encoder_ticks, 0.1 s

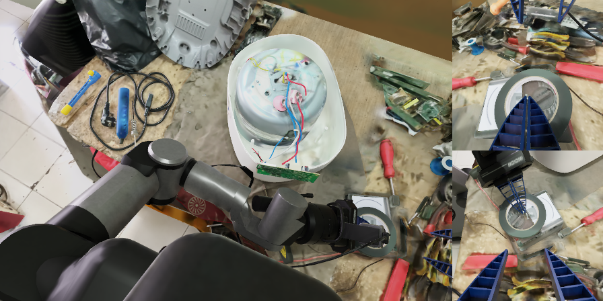R joints 49 -126 -13 -75 8 -72 -36, 309 -416 133, 5 57 -82, 100 -9 0, 54. L joints -63 10 -75 -92 -166 -39 -122, 309 -303 59, 31 -82 -47, -95 -27 -16, 2. Camera 134 4 769, 30 13 -95, 39 -92 0
2606,611,1899,1195,2141,1225,1636,54,1335,2160,1195,996,160,1605,655,2

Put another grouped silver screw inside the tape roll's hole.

2606,611,1899,1195,2141,1225,1636,55,1346,2151,1200,1008,158,1611,664,0
